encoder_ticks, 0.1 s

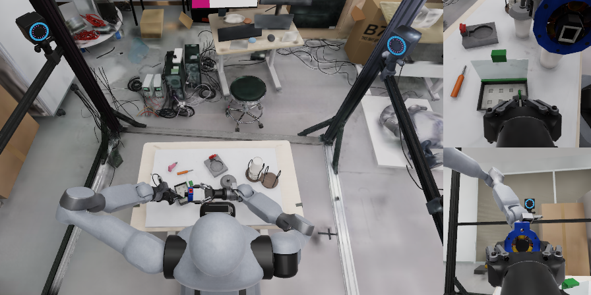R joints -33 64 -32 75 49 26 -59, 360 153 199, -9 98 20, 100 9 0, 76. L joints -38 -26 119 -102 -58 2 15, 397 215 49, 22 -52 -82, -93 -37 -1, 5. Camera -157 -11 1459, 54 0 -84, -1 -100 0
1670,2779,1679,2901,2601,2340,1378,76,1612,1748,3398,887,1383,2070,2214,5

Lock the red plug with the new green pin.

1670,2779,1679,2901,2601,2340,1378,35,1610,1749,3400,884,1385,2072,2215,0
